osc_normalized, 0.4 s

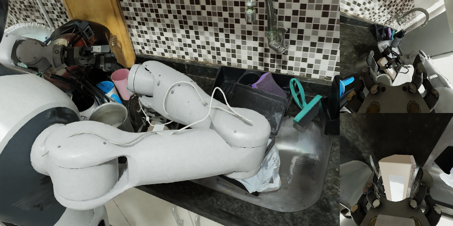R 344 -88 34, 15 22 -96, 25 -95 -18, 101. L 392 67 260, 52 -83 -19, -38 -42 82, 95. Camera -140 -598 731, 54 50 -68, 51 -83 -21

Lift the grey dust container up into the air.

[0.005, -0.003, -0.008, 0.003, -0.006, 0.002, 0.23, 0.000, 0.000, 0.000, 0.000, 0.000, 0.000, -0.58]
